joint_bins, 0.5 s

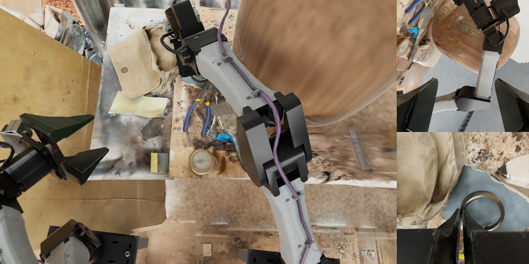R joints 32 139 116 -38 6 11, 475 58 35, 47 16 -87, 34 -94 0, 3. L joints 47 47 36 -51 67 -53, 208 206 227, 79 -51 -34, 48 17 86, 78. Camera 55 1 778, 32 2 -95, 11 -99 1

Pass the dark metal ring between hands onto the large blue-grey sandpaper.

128 128 129 128 128 128 0 129 130 128 127 129 132 229
